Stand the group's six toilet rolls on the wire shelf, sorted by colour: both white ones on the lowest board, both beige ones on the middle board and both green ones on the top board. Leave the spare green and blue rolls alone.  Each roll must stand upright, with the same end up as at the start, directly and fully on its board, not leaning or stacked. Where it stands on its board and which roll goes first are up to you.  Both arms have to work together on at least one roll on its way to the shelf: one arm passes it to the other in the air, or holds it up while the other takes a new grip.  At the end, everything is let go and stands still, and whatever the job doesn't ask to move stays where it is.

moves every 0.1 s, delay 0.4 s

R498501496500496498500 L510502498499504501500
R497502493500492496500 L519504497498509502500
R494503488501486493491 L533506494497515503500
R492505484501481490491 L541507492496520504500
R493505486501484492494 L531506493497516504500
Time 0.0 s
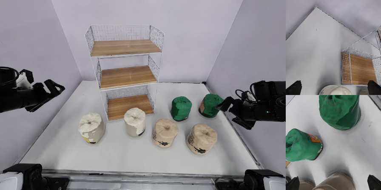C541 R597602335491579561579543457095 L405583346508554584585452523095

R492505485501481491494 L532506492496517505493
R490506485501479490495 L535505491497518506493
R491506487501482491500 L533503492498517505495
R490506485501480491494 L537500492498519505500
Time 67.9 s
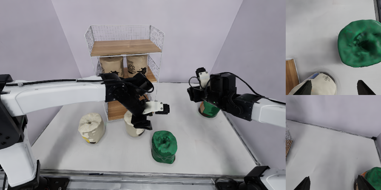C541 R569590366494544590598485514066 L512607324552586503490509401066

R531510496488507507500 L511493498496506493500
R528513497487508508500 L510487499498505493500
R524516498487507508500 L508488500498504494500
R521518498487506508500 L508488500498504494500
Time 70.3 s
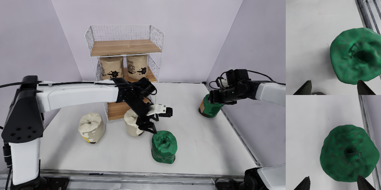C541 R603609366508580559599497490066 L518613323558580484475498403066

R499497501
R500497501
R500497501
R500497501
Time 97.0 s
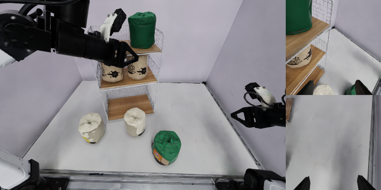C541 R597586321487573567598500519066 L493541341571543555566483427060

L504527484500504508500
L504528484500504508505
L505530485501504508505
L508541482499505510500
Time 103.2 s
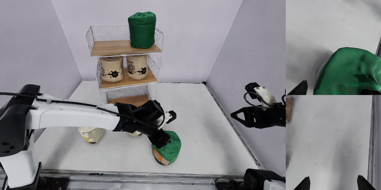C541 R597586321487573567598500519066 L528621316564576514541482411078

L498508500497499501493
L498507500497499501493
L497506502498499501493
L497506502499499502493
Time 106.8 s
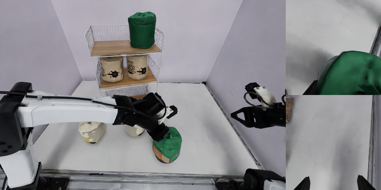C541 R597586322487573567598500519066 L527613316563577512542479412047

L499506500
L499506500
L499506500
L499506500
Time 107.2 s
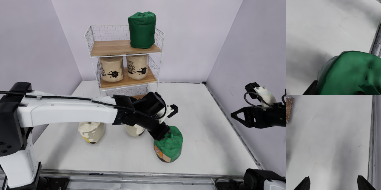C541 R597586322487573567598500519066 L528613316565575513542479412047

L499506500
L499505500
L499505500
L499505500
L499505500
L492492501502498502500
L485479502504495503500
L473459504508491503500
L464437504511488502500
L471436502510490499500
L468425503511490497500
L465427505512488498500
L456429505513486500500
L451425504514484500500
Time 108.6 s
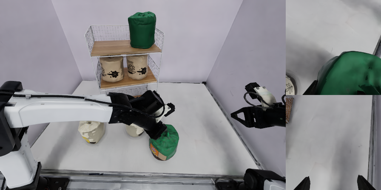C541 R597586322487573567598500519066 L523608317560578520548485413047

L449420504515484498500
L460440505511487498500
L458443506511486498500
L455445507511485498500
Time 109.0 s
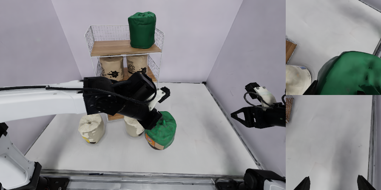C541 R597586322487573567598500519066 L515588318560573533555492417047

L451437506513483497500
L446425505515483493500
L455439505512486493500
L453440506512485493500
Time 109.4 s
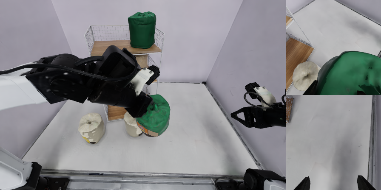C541 R597586322487573567598500519066 L506569319559566547563498422046

L452442507511483493500
L450437507512482492500
L445430508513480488500
L441428510513478486500
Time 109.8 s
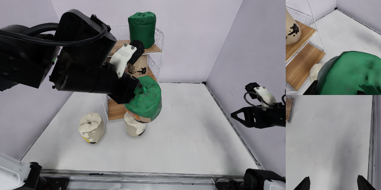C541 R597586322487573567598500519066 L496551320558556560571502430046

L451448508510482490500
L452451510510481490500
L452453512509479490500
L453453519509476489500
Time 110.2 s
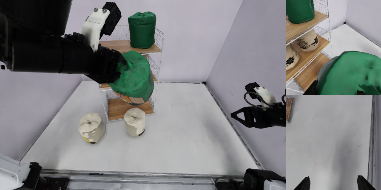C541 R597586322487573567598500519066 L486533321555544571579500439046

L455454524510473487500
L469476521506478493500
L482493516503484499500
L491500509501490502500
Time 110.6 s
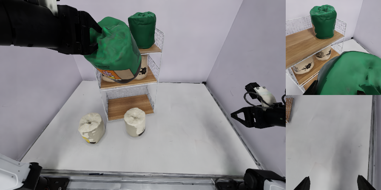C541 R597586322487573567598500519066 L474516323549529582587493451046

L492503506501493503500
L490502504501494502500
L490502504501494502500
L491500503501495501500
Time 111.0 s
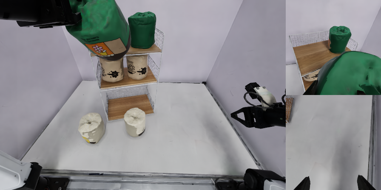C541 R597586322487573567598500519066 L467506328538520590592486464046

L491499502500496500500
L493499501
L496499500
hold
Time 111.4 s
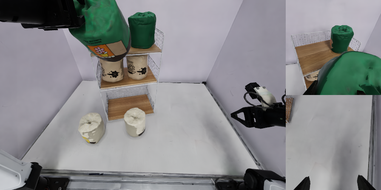C541 R597586322487573567598500519066 L467507329535520592594488467046

hold
L504501500
L504502500
L504502500
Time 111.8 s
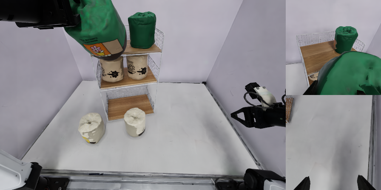C541 R597586322487573567598500519066 L465506329532520593595488470046

L504502500
L504502500
L504502500
L503501500
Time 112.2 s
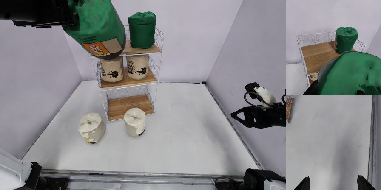C541 R597586322487573567598500519066 L464506329532520593595488470046

hold
hold
hold
L498498510
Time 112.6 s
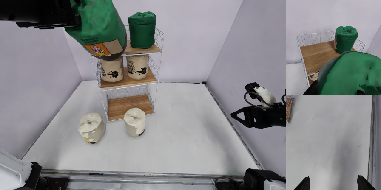C541 R597586322487573567598500519066 L465507329532520593595488470046

L496497522501501499500
L495496532
L498494534502504499500
L499490531502506498500
L501489530503507498500
L502492531503507499500
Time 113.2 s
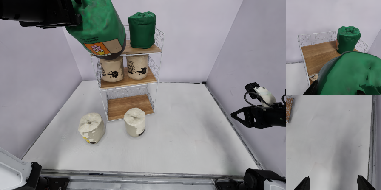C541 R597586322487573567598500519066 L464507334529521593596488473046

L504493532503507499500
L505494533503507499500
L505495533503507499500
L505495532503507498500
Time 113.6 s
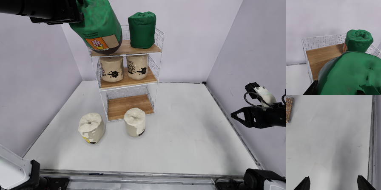C541 R597586322487573567598500519066 L459508345527522594596488475046

L504493529504507498500
L505492520504507497500
L507492513504506497500
L508493507504506498500
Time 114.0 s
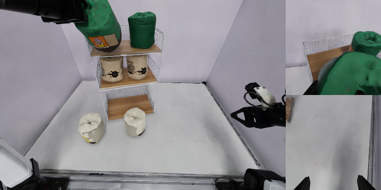C541 R597586322487573567598500519066 L457510357527525593596489475046

L508496506503505499500
L507497505503504499500
L505495504503503499500
L505493503504503499514
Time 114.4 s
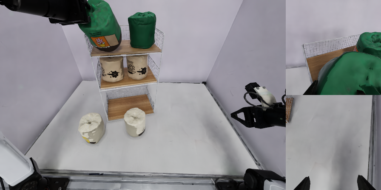C541 R597586322487573567598500519066 L456512363529526592596488474046

L504492502504503499508
L503492503504503499510
L503493503503502500500
L503495507502502500500
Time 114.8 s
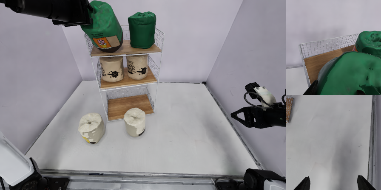C541 R597586322487573567598500519066 L458513365530526592595487472047

L503498511
L504500516501501501500
L505504519
L505506515500502502500
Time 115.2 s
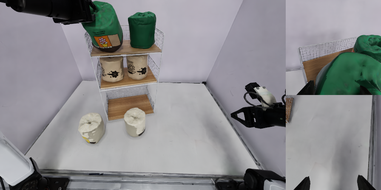C541 R597586322487573567598500519066 L458511365532523592595486471059

L504502511
L500497498502502500500
L498492488
L498495487
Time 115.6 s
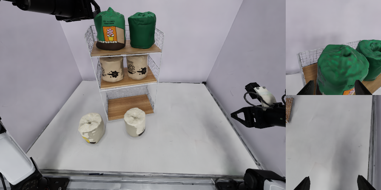C541 R597586322487573567598500519066 L458510370532521593595486471059

L496493487
L495493487
L496494488
L496495488
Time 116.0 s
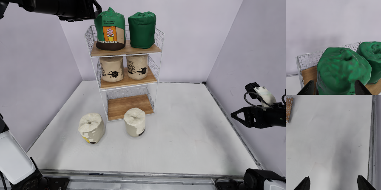C541 R597586322487573567598500519066 L458510372532520593594487470059

L496495488
L496495489
L498498492
L500502497
L502506501
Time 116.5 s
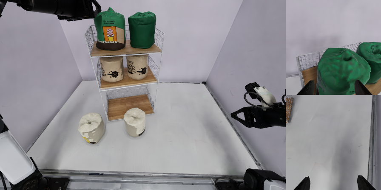C541 R597586322487573567598500519066 L458509371532519593594487470059

L502507503
L502506504
L502505504
L502504504
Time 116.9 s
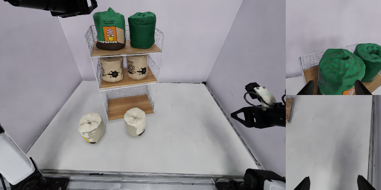C541 R597586322487573567598500519066 L457506368534517593594486468059

L502504504
L502504504
L502504504
L502503504
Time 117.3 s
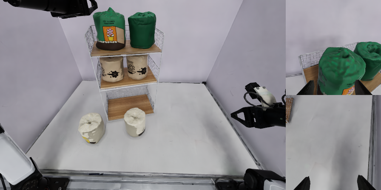C541 R597586322487573567598500519066 L457507367534518592594487469059

L502502503
L501501502
hold
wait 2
L499499486
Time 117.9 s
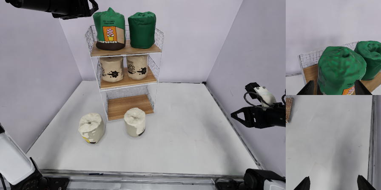C541 R597586322487573567598500519066 L457508368533519592594487469059

L499499471499499500500
L497497470
L491489458500500499500
L484491454499499499500
L484498457497499500500
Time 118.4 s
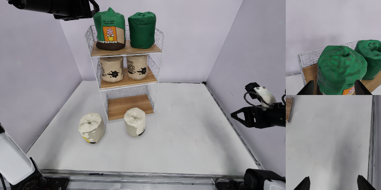C541 R597586322487573567598500519066 L458510368533521592594488469059

L493513462494502503500
L497528471492504506500
L502541477490506509500
L507545480490508509500
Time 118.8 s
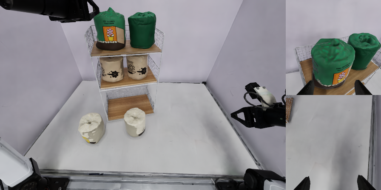C541 R597586322487573567598500519066 L460509357536522591593489465059

L508541481491509508500
L510538481492510506500
L508524485495508503500
L509523486496508503505
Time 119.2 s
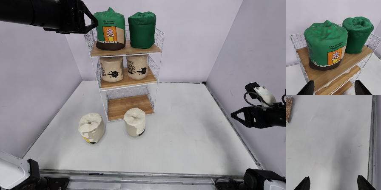C541 R597586322487573567598500519066 L461518349539531587592494461059

L511523487497508503505
L513531486496509504500
L510522488497507502500
L510521488497508502500
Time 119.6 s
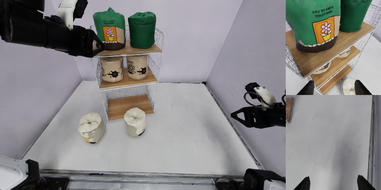C541 R597586322487573567598500519066 L464531346541543580589498455059

L511522489497508501500
L512530487496509502500
L510521488497507501500
L511521488497507501500
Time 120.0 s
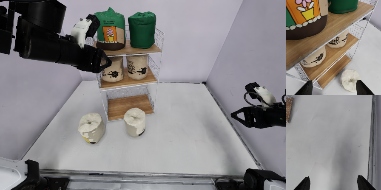C541 R597586322487573567598500519066 L468544343543552574586501449063

L513521489498508501500
L514531488496509502500
L511523490497507501500
L511522489497507501500
